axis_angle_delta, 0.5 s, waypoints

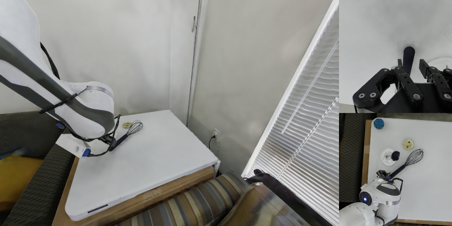R 623 160 41, 42 11 -90, -13 99 6, 39. Camera 405 -299 440, 76 46 -45, 54 -84 5

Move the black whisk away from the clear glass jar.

position: 1.4 0.2 -2.3; rotation: -0.20 -0.78 0.60 0.6; gripper: 4.0
